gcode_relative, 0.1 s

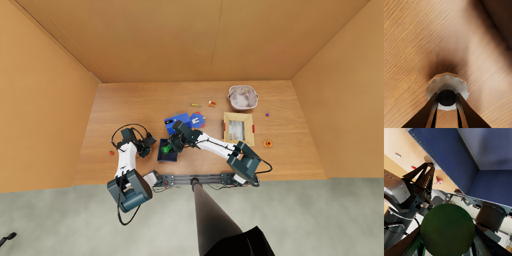R 177 179 133, -26 79 -56, -64 -57 -51, 43. L 191 322 49, 11 -8 -99, -70 -72 -2, 19. Camera 19 35 896, 35 -1 -94, -2 -100 0

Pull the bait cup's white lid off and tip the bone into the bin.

T1 G91 G1 X0.0 Y0.0 Z0.0 A2.2 B-6.7 C4.8 S0.0
T2 G91 G1 X0.0 Y0.0 Z0.0 A0.0 B0.0 C0.0 S0.0
